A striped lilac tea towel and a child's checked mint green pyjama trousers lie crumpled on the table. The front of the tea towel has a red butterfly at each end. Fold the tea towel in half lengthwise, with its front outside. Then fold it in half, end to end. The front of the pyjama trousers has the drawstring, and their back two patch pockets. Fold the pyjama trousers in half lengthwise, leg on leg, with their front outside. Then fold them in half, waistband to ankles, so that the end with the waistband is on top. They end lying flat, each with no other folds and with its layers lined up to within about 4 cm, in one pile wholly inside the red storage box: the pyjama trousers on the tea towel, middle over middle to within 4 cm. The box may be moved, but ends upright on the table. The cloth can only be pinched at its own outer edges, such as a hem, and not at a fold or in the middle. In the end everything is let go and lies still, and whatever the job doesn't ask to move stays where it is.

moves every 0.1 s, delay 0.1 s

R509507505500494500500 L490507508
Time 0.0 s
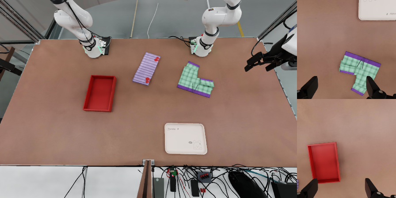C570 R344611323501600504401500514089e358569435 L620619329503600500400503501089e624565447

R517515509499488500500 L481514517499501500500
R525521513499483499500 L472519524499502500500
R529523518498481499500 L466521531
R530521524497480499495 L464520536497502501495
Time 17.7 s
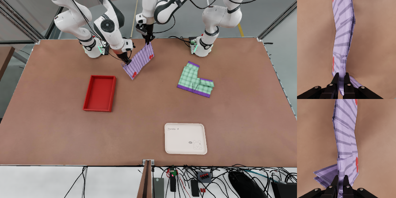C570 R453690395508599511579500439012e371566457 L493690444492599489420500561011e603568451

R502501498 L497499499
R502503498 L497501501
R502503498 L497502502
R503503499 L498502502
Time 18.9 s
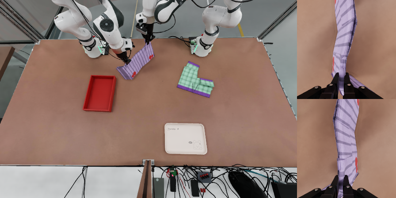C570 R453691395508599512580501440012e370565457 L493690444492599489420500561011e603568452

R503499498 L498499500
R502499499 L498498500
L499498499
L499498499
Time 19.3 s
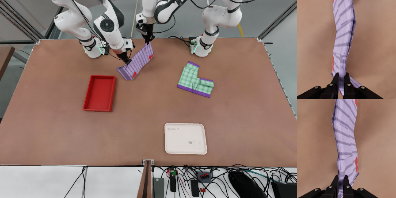C570 R454690395509599512580500440012e371566457 L492690444491599490420499561011e603568451

hold
hold
hold
hold
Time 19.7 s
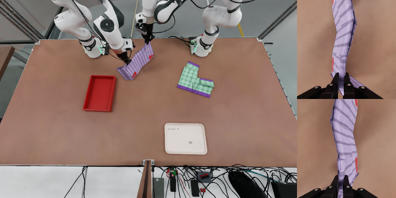C570 R454690394509599511580500440012e371566457 L492690444491599489421499561011e603568451

hold
hold
hold
R507502495504500506490 L508503495504500506490
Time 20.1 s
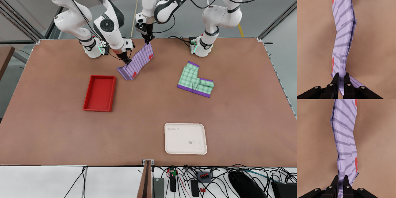C570 R454690394509599511580500440012e372566455 L492690444491599489420500561011e603568452

R515504489509500512490 L514505492508500510490
R514504489508500512490 L516505486507501511490
R520509481510501515490 L526508470503500514490
R521514477512501518490 L530509465503499517490
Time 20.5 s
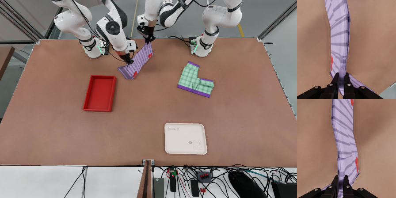C570 R458691393501598519580511441012e377568447 L493692446483598505421484559011e606567457

R524516474513501520490 L535509464504500519490
R529517471513502520490 L538510463503500519490
R532517469512502519490 L541509463503500517490
R532516469511502518490 L541508463503500515490
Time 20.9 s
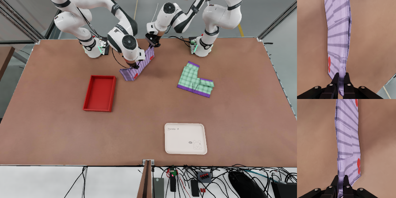C570 R465694388485593532576532444012e389577430 L502696438466593516426463556011e610566462

R531516469508502516490 L540508464501500513490
R530516468505503513490 L540509465500501510490
R527517469502503510490 L540511468499501507490
R525517470500503508490 L540512470498502505490
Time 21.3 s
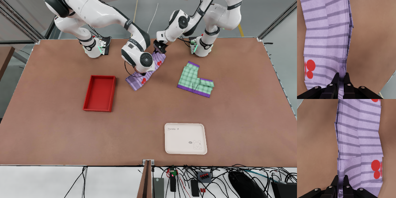C570 R475700381477588541571544446012e401591416 L512701429457588521431453554011e612566461

R522518472499503507490 L539514471498502504490
R520518473499504507490 L538517472498502503490
R519521475498504506490 L537522472497502503490
R517525475498504505490 L535527473498502503490
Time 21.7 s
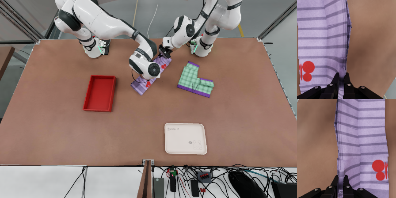C570 R483707375476587544569547445012e409604409 L521706423456587523433452557011e612566458

R516528477497504505490 L532532474498502502490
R514530479497503505490 L530536475498502502490
R512532480497503505490 L527539476
R510534482497503505490 L524542477497501501490
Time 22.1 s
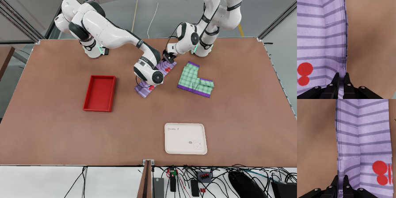C570 R488717371477587545567547443012e414615406 L529715418456586525436450559011e609567450

R505524484497502505535 L517531481497500501535
R500513487497501505535 L510519484497500501535
R497502490497501505535 L506509487497499501535
R495495491497501505523 L505503488496498501521
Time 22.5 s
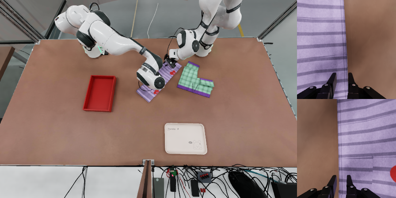C570 R491725369478586545566548442036e417624404 L531722416456586527437450559038e605569442

R494492492497501505510 L507501488496498501508
R494493493497500505500 L508501489496498501500
R495497495497500504500 L508501492496499501500
R497500497498500502500 L507501496
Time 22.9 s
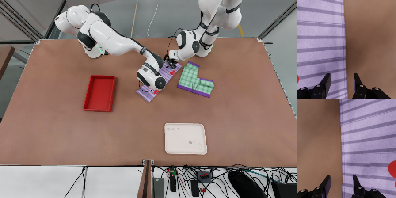C570 R490722368475586544564548441046e417625404 L532722413455586524436450559046e605569441

R498502499 L505501500
R499502500 L503500503
L501499503
L501498502
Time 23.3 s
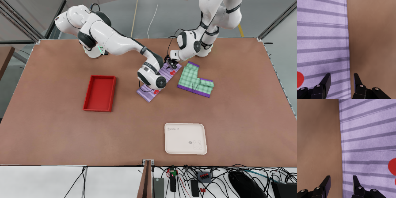C570 R490723367474587543564549440046e417624405 L533723413455586523436451560046e605569441

R504484496496500495500 L505482497496500495500
R508468492491500490500 L509466492491500490500
R504455492487500486500 L510453495487499486500
R493445498485499484500 L509445501484498484500
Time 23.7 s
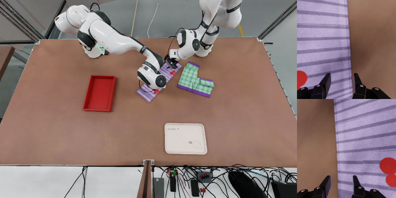C570 R495720363482591537566539436046e415618406 L534719411462591519434459563046e608568448

R481442505485499484500 L510444508482498483500
R472444510485498484500 L512447512481498482500
R470462514490498489500 L513463509487498487500
R471479517495498494500 L514478503492498492500
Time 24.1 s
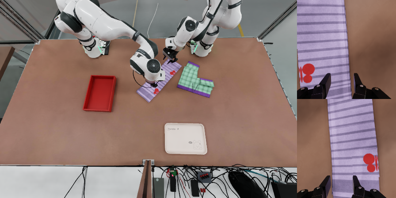C570 R495703360497598521571517431046e407600411 L533704414476597503430481569046e616566467

R478493516499498497500 L514490497496498495500
R486501513500499497500 L510497496499498496500
R492502509501499497500 L506499498500498497500
R493500508501499497500 L502498499500498497500
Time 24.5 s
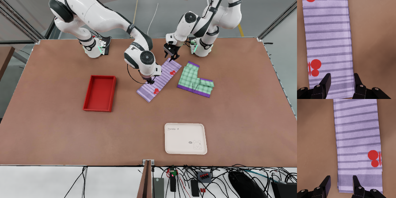C570 R491702362498598518571514431046e402592415 L536702413479598499429485569046e619566475

R492497508 L500497500
R493496508 L499497501
R495498507 L497496500
R497500505 L497496500
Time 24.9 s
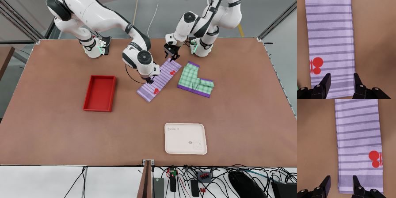C570 R490701363499598519572514432046e400590416 L537702413481598499428487568046e619566475

R500502503 L498497500
R501503500 L500498500
R502502499
R502501498
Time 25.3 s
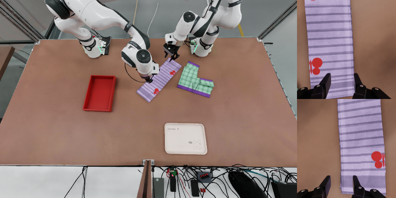C570 R489701365499598519572514432046e399589416 L536702413481598499428486568046e619566475

R502501498
R502501498
R502501498
R502501498
R502501498
R502501498
R501504494499508500500 L507503491500506499500
R499507490498516501500 L513505481500513497500
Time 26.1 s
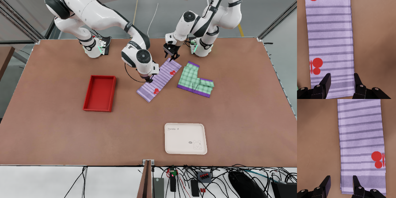C570 R489701364500598519572513431046e399589416 L537701413481598499428487568046e620566475

R496510487498523502500 L517508473501518496500
R494513488497526502500 L518510468501521496500
R493514489497527502500 L516513467502522496500
R493514491497528502500 L512514467503523496500
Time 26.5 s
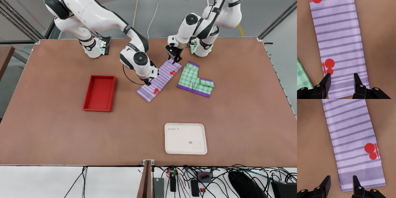C570 R488704359504599516553512416046e399589416 L545702405486599499440492580046e619566472

R493513492497528503500 L510516468504523496500
R493512492496528503500 L508516467504523496500
R493511492496528503500 L508517467504523496500
R493510493496527503500 L508517467505523497500
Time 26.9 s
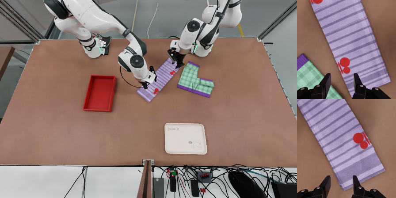C570 R487707355506599512528510404046e399589416 L551704395493600501458496591046e617565465

R492509493496527503500 L508517467504523497500
R492509493497528503500 L509516466504523497500
R492509493497528503500 L509516466503523497500
R492509493497528504500 L509517466502523497500
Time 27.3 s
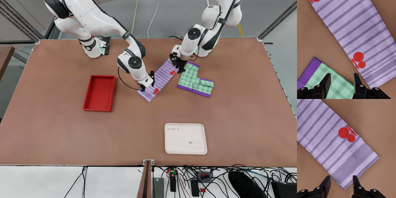C570 R485710351507599508500508400046e400589416 L557706386499600502478497598046e615565456

R492509492498527504500 L509517466502523498500
R493510492498527504500 L509518466501523498500
R494511491498527504500 L509518465501523498500
R495513491498528504500 L509518465501523498500
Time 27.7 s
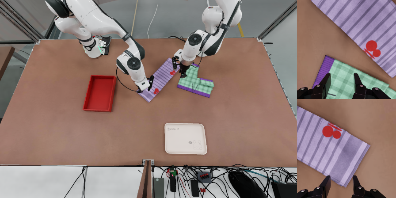C570 R482712348505600504473506404046e401590417 L563708376505600500499500600046e614566449

R496513491498526504500 L507518466501522499500
R497512492498523504500 L505518470501520499500
R499510492498519503500 L502518474501517500500
R501507494498513502500 L497516481502513501500
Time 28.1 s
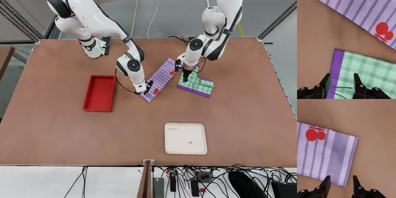C570 R480715345503600503450504413046e403591417 L569710368510599498517501598046e614567443

R502505494498511502500 L495515484502511502500
R503505494498511502500 L495514484501510502500
R503505495499510502500 L496514485501510502500
R503505495499509502500 L496514485501510502500
